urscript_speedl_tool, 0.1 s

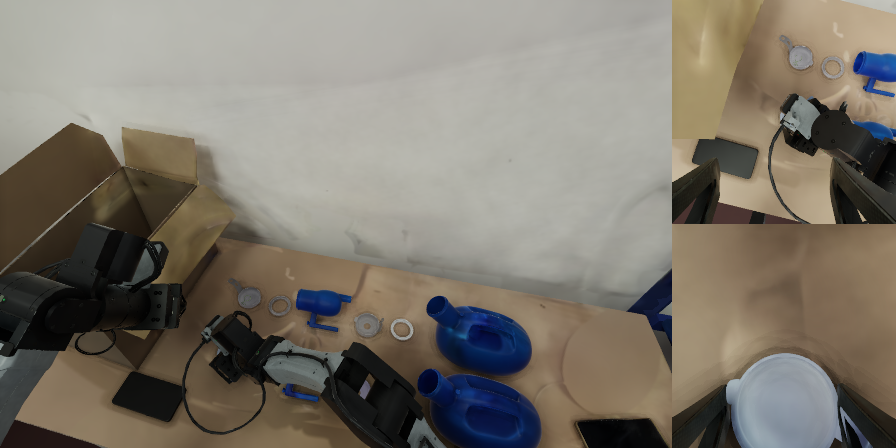R -265 846 371, -56 73 38, 54 -2 84, 66. L -301 535 316, 0 85 52, 100 -1 1, 69. Camera 864, 0 73 69, 100 0 0

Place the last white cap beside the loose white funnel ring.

speedl(in_tool([-0.004, 0.006, -0.001, 0.00, 0.00, 0.00]), a=5) # right
rq_move(49) # right
speedl(in_tool([0.000, 0.000, 0.000, 0.00, 0.00, 0.00]), a=5) # left
rq_move(76) # left
